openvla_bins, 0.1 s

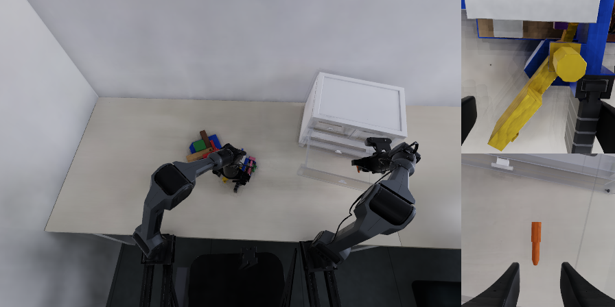R 526 55 928, 2 22 97, 100 8 -4, 32. L 0 106 1017, 0 46 89, 92 34 -17, 93. Camera 992, -1 -46 -89

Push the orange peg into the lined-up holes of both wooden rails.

127 129 132 126 128 129 83 128 128 128 128 128 128 244
